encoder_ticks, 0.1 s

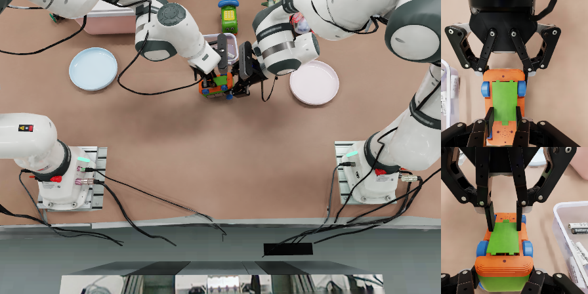R joints 48 20 7 -136 125 152 -156, 284 -39 56, 2 73 -68, 100 -2 1, 61. L joints 2 34 -57 -129 47 155 1, 284 10 92, 2 -27 -96, -100 1 -2, 34. Camera -242 -14 1030, 28 0 -96, -2 -100 -1
2591,2273,2128,504,3466,3783,270,61,2071,2438,1402,580,2578,3810,2060,34

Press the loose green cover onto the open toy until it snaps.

2591,2273,2128,504,3466,3783,270,21,2053,2451,1420,592,2582,3813,2050,0
